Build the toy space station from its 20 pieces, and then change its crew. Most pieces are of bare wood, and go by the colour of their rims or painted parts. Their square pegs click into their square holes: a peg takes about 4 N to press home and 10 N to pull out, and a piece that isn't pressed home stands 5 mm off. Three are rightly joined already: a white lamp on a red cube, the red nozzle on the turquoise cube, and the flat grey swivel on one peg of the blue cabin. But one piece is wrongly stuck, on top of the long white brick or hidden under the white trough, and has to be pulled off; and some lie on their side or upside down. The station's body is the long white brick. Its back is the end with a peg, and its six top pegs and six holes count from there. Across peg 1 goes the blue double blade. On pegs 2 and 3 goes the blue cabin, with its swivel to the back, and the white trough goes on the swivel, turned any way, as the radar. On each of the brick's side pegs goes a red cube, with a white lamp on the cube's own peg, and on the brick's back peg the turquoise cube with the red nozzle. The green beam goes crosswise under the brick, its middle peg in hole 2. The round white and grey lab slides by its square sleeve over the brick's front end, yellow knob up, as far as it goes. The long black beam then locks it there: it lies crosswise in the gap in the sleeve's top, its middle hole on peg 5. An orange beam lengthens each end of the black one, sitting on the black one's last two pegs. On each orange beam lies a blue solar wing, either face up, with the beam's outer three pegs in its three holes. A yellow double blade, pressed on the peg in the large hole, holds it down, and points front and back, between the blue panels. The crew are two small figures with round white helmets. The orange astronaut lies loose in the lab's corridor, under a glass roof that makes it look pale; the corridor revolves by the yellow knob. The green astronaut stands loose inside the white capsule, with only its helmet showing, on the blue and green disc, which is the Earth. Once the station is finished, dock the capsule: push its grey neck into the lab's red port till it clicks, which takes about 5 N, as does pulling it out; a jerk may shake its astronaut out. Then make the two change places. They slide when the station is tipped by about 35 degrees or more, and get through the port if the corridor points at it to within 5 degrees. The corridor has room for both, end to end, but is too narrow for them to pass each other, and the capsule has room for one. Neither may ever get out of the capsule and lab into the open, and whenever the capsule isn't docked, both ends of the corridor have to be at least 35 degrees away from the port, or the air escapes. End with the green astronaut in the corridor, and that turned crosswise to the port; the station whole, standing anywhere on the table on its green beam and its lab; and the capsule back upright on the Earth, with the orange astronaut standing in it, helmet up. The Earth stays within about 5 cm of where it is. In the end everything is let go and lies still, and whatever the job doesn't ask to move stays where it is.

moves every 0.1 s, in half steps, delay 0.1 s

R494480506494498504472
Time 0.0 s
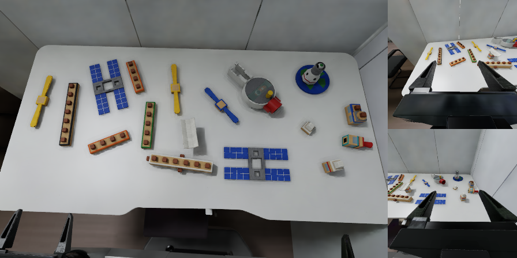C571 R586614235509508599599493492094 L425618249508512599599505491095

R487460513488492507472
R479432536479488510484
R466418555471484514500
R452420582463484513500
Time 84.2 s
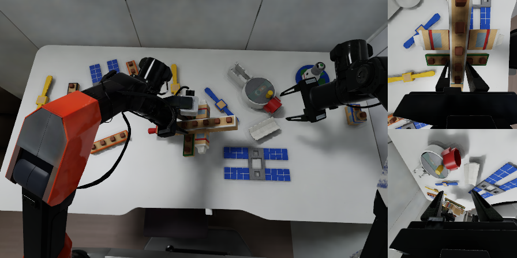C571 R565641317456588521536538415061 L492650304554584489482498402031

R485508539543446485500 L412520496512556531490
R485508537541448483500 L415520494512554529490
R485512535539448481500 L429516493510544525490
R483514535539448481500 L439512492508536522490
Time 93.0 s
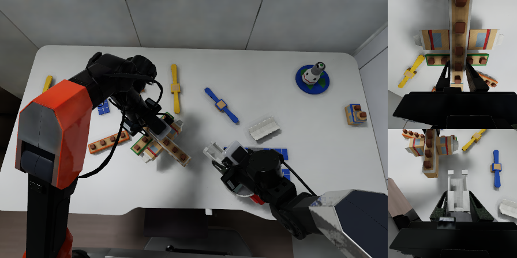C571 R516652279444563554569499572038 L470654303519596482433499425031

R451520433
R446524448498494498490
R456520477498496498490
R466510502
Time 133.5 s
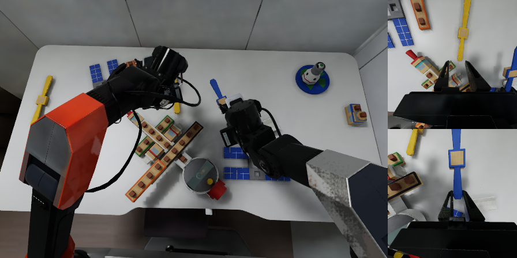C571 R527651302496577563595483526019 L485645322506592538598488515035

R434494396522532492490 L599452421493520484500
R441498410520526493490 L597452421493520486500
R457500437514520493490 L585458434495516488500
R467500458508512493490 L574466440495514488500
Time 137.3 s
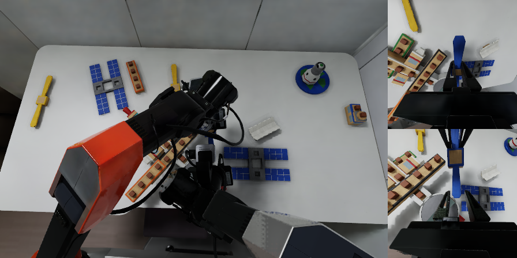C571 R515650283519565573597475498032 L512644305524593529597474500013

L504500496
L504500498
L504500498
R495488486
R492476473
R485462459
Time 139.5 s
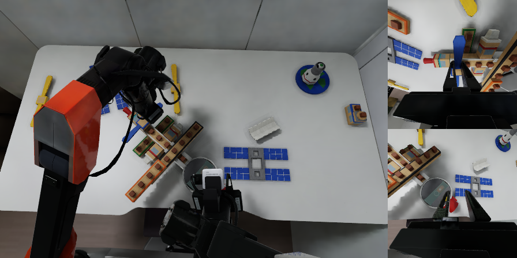C571 R518642268519566573597474498032 L467653313501600499575499433013

L498496502
L498496502
L498496502
L498496502
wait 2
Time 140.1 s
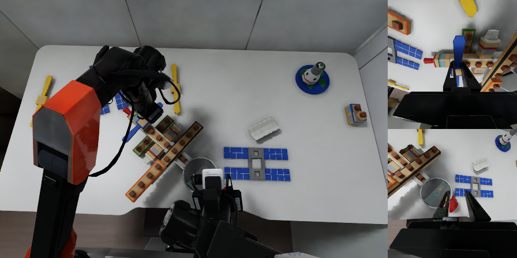C571 R518642268519566573597474498032 L467653313501600500575499433013

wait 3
L500506498
L500512496498500502490
L500514498
L502512498
L500510498
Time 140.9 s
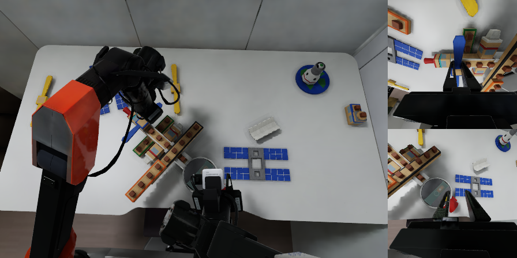C571 R518642268519566573597474498032 L467654313501600500575499433013

L498510498
L502508498
L506508496
L504508500
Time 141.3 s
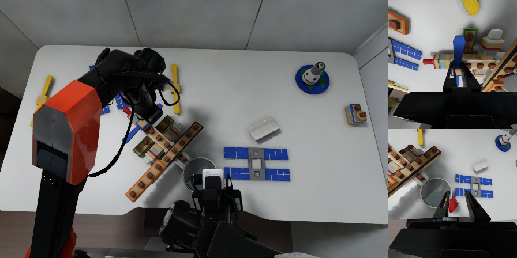C571 R518642268519566573597474498032 L466655313500600500575499433013

L500510502
L500508500
L502506500
L502504500
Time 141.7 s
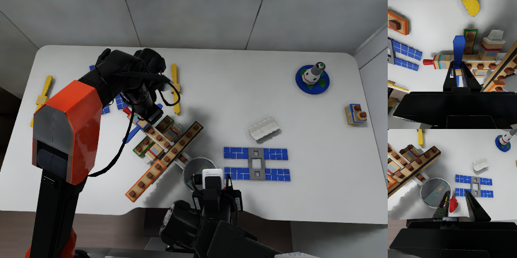C571 R518642268519566573597474498032 L466655313500600500575499433013

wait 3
L502508500
L500514498504500498490
L500518498
L500512496
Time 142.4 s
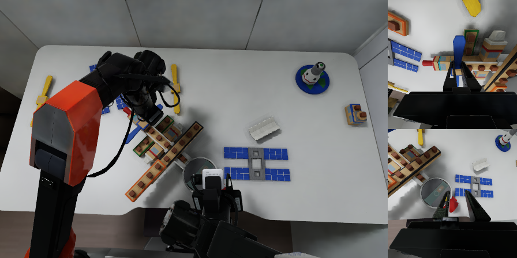C571 R518642268519566573597474498032 L466657313501600502575500433013

L500514496
L498514496
L498514496
L500512496
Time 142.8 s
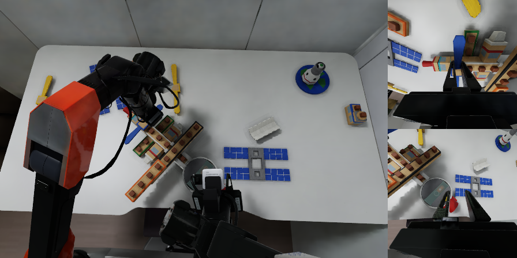C571 R518642268519566573597474498032 L467657313502600503575501433013

L500508496
L498508496
L498506496
L500506496
L500506496
L500506498
L498506498
L498506498
L500504498
L500504498
L500504498
L500504498
L498504498
L498504498
L502498500496500504490
L504492500496500506490
L504492500498502504515
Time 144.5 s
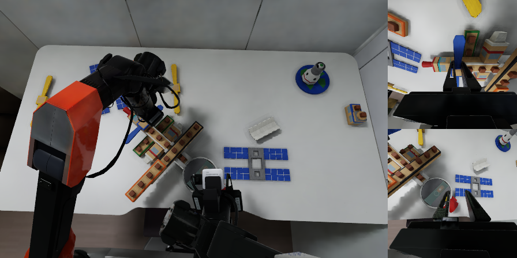C571 R518642268519566573597474498032 L467658313500600501575501433013

L504492500500502500515
L504492502500500498512
L502486504
L502484504
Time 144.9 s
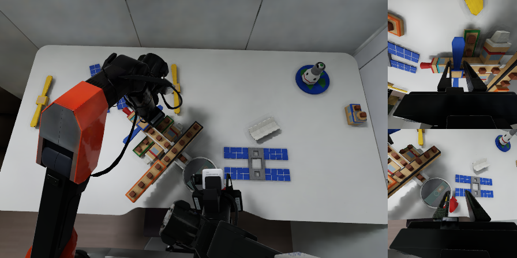C571 R518642268519566573597474498032 L467659313499600498574500433027

L502482504
L502484504
L500468504
L500450502
L495438520512484497500
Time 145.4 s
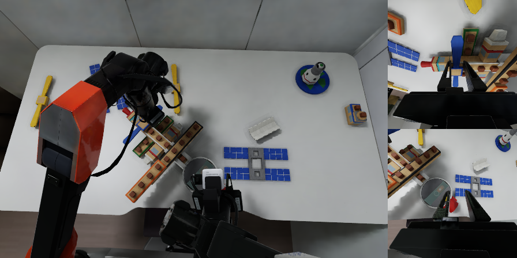C571 R518642268519566573597474498032 L466655312498600498574500433027

L491436537520470497500
L477460564530452494527
L468484583536440493527
L462512587536434493515
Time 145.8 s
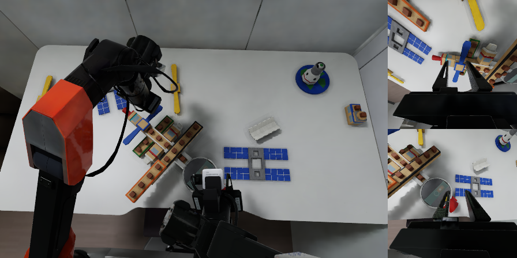C571 R518642268519566573597474498032 L464647323500599516592506461052

L464526583536436493500
L465536577534438494500
L467536575532438494500
L473532566528448496500
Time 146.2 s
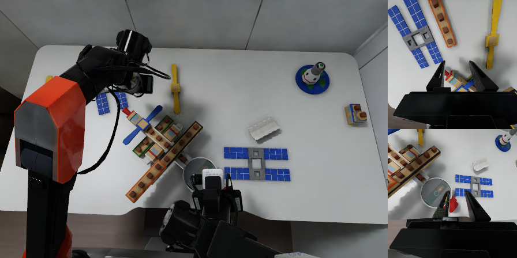C571 R518642268519566573597474498032 L456652341491591540599504513053

L476538554522456496500
L483530539516468497500
L488520529512480499500
L493508517506490500500
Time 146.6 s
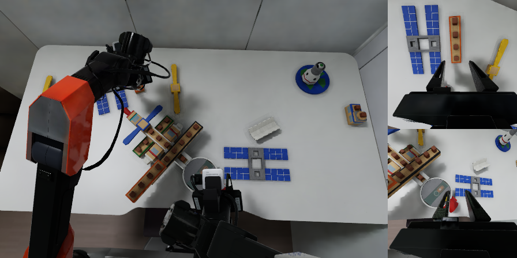C571 R518642268519566573597474498032 L453656347484587546595501532053

L499504508
L498502504
hold
hold
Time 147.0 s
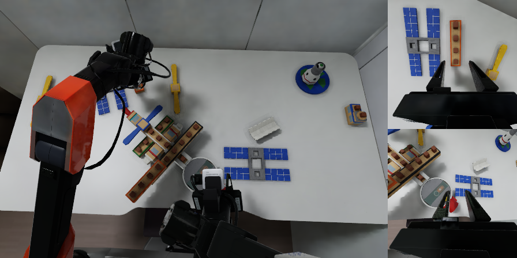C571 R518642268519566573597474498032 L453656348483587547594500533053

L496514504
L496530506
L495544508
L493554509
L493548509
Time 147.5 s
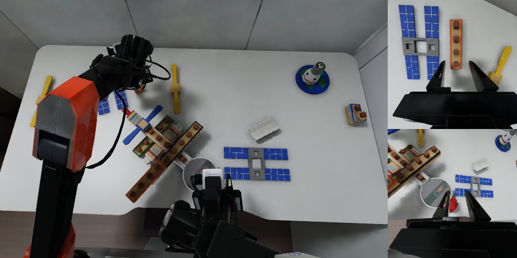C571 R518642268519566573597474498032 L453662350483586548594500534053

L492542507
L496530506
L498522504
L500514504
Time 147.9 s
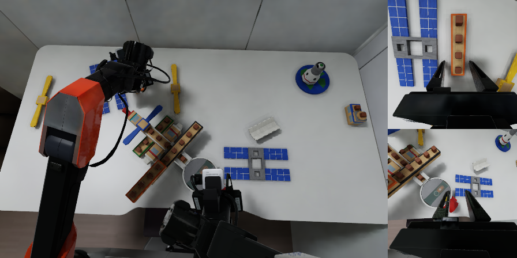C571 R518642268519566573597474498032 L452668351483587547594500534053

L500508504
L500504502500500500460
L500502502500500500460
L500500502500500500461
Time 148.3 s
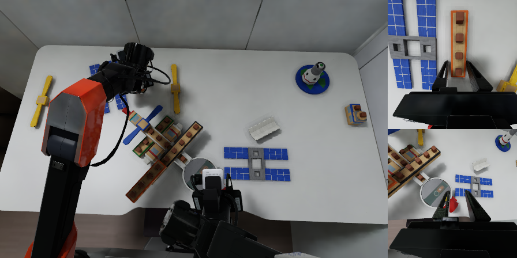C571 R518642268519566573597474498032 L452669351483587547594500534031

L500500502500500500470
L500500502500500500470
L500500500500500500470
hold
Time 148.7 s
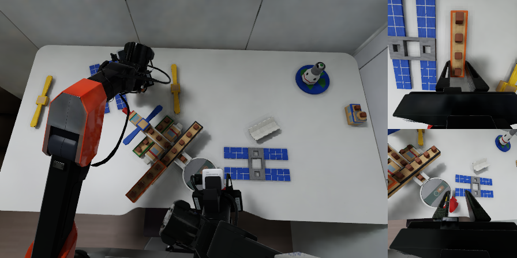C571 R518642268519566573597474498032 L452669351483587547594500534031

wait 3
L500476502
L500454502
L513434491502510500490
L527418484506520498490
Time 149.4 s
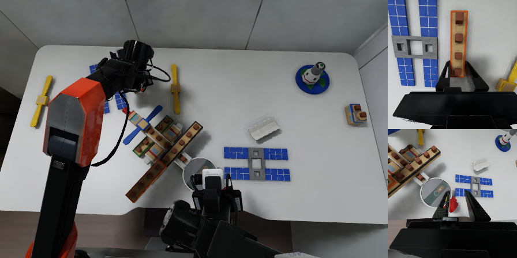C571 R518642268519566573597474498032 L452666350483588545595502532031

L553412458506534498490
L576410440506544498490
L589422421504550498490
L590428419504550498490
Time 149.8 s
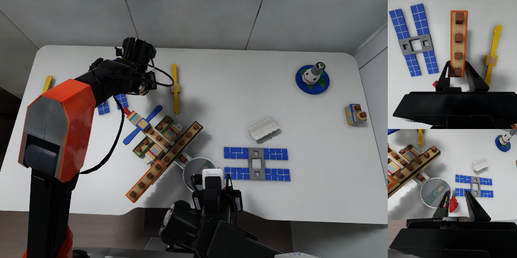C571 R518642268519566573597474498032 L463653340496588548600502505031

L590438413504550498490
L592446413504552496490
L594454409504552496490
L594462409504550498490
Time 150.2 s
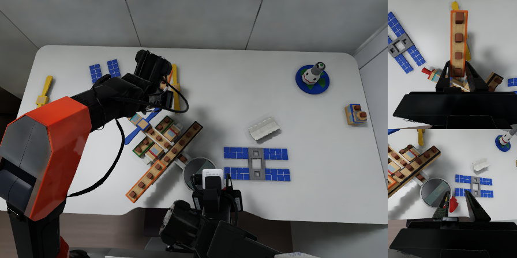C571 R518642268519566573597474498032 L480645323514588546595501470031

L594474409502550498490
L594484409502550498490
L575504426502542498490
L560520440502536498490
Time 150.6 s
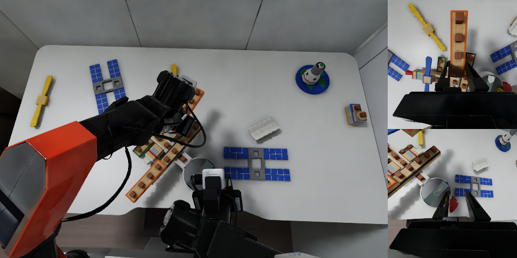C571 R518642268519566573597474498032 L497643307529587540581501441031

L530532468500520500490
L511534489
L502522500
L502510500
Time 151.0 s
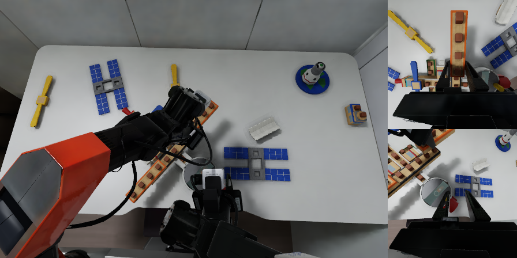C571 R518642268519566573597474498032 L500647303532587538575501434031

hold
hold
hold
L500508500500498500490
L498516500
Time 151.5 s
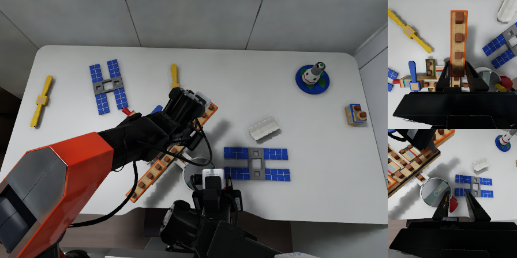C571 R518642268519566573597474498032 L500648303532587538576501434031

L498518500
L496516500
L498510500
L498508500
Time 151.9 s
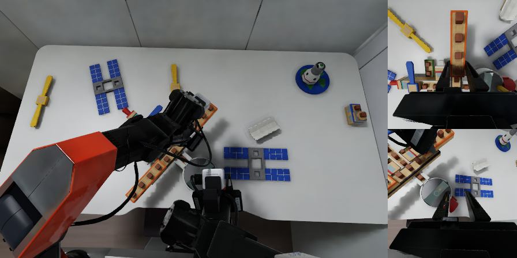C571 R518642268519566573597474498032 L500650303532587538576501435031

L496508500
L500506498
L502506494
L502508498
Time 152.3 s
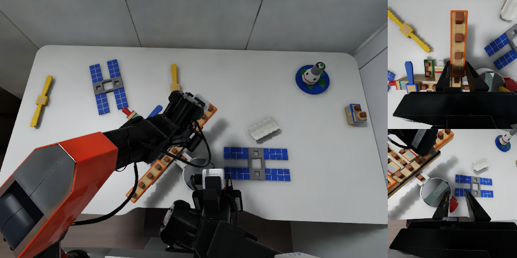C571 R518642268519566573597474498032 L500651303532587538576500435031

L500510502
L500508502
L500504502
hold
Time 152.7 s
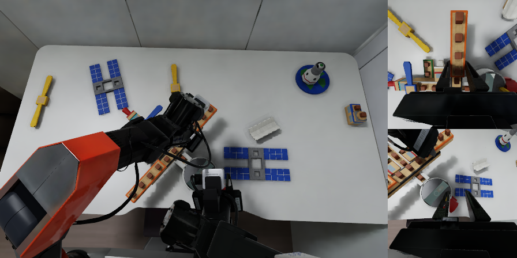C571 R518642268519566573597474498032 L500652303532587538576500435031

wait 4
L498520498494498504490
L498534498491498509490
L498540496489500509490
L498534494490500507490
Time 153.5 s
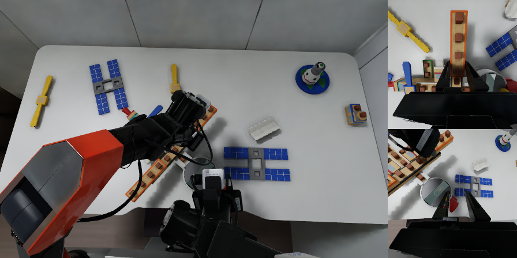C571 R518642268519566573597474498032 L501653303531588536576500435031

L495534488492500507490
L495536482493500509490
L489536481489500509490
L483534481487500511490
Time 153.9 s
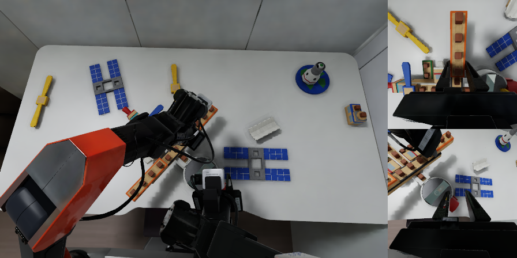C571 R518642268519566573597474498032 L501654304530588536576501435031

L483534483489500511490
L485532489492500507490
L487530493494500504490
L491528491494500504490
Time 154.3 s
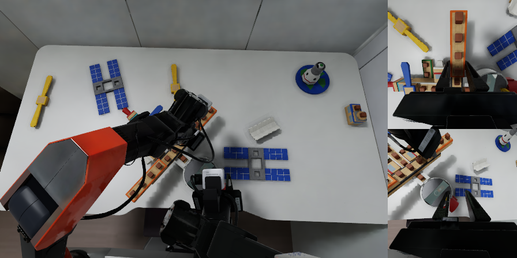C571 R518642268519566573597474498032 L500654303529589534576500435031

L495528488494500506490
L495528488494500506490
L493528488494500506490
L493528488494500504490
L493528488494500504490
L493528486492500507490
L493528486492500507490
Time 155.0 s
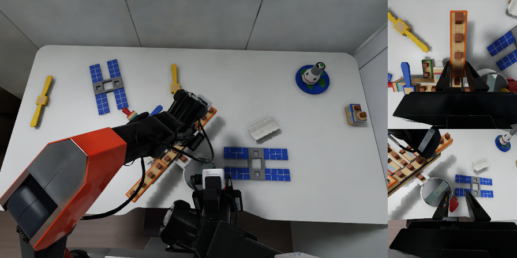C571 R518642268519566573597474498032 L500654303529589535576500435031

L493528488494500506490
L493528488494500504490
L493528488494500504490
L493528486492500507490
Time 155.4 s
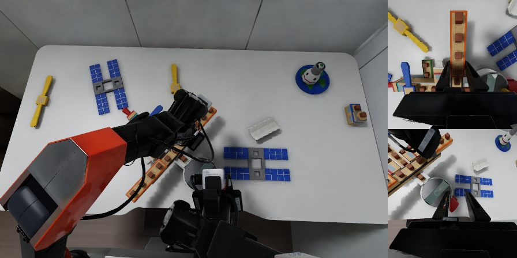C571 R518642268519566573597474498032 L500654303529589535576500435031

L493528486492500507490
L493528488492500507490
L493528488494500504490
L493528486494500504490
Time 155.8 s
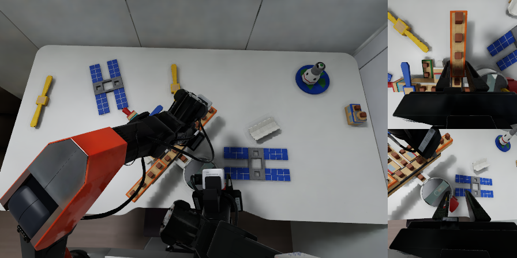C571 R518642268519566573597474498032 L500654303529589535576500435031

L497508492502500498490
L504486500509500491490
L502484498508500493490
L502484498
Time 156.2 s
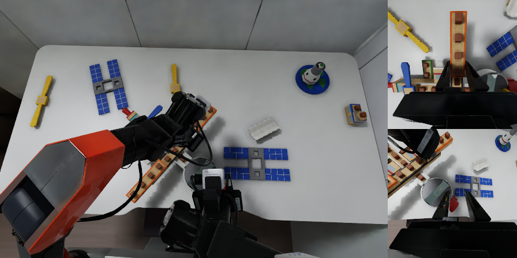C571 R518642268519566573597474498032 L500654303531587538576501435031

L502488498
L502492498
L502494498
L502494498
L502494498
L502494498
L502494498
L502494498
L502496500
L502496500
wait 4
L500498500500500500515
L500498500500500500515
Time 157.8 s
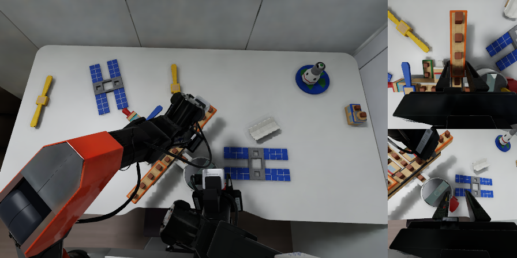C571 R518642268519566573597474498032 L500653303532587538576500435032

L502498500500500500512
L498504500
L498508500
L498508500
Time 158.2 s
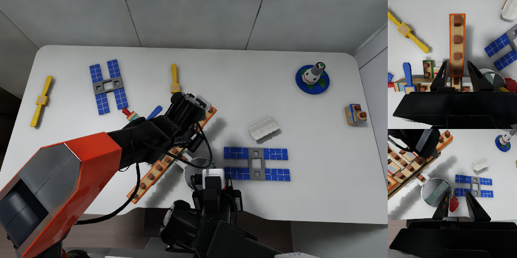C571 R518642268519566573597474498032 L501652303532587538576500435044

L498504500
R521502509500500500521 L494484496
R541504515502500502521 L491464493
R580506526504504504512 L491444489
R605510533504502506500 L491426491
